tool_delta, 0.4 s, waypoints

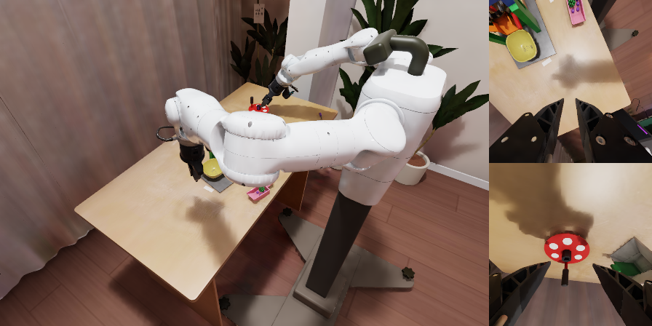R 98 780 1280, -48 85 20, -39 -1 -92, 74. L -165 652 620, -7 100 1, 43 4 -90, 22. Camera 856, 0 69 72, 100 0 0

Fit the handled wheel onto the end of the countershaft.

R500491503503502503501 L499500500500500500499
